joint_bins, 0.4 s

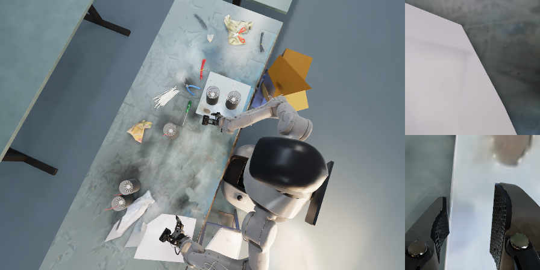R joints -73 -50 45 -102 -78 34 65, 397 -265 18, 52 -24 -82, 18 -91 38, 29. L joints 119 -43 -116 -98 39 -21 -26, 374 504 149, 75 -13 -65, -17 -98 0, 120. Camera 319 90 1424, 7 -14 -99, -92 -39 -1

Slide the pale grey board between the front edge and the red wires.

126 132 131 127 132 127 124 55 128 128 128 128 128 128 128 255
